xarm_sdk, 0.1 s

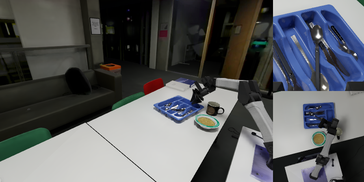R 517 -252 102, 67 39 -63, 67 -68 29, 26. Camera 184 795 620, 62 -68 -39, -74 -68 1
arm.set_servo_cartesian([516.6, -252.4, 101.9, 155.3, -45.7, 63.0])
arm.set_gripper_position(293)

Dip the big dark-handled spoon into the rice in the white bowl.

arm.set_servo_cartesian([516.6, -248.5, 114.0, 153.8, -46.1, 64.7])
arm.set_gripper_position(292)
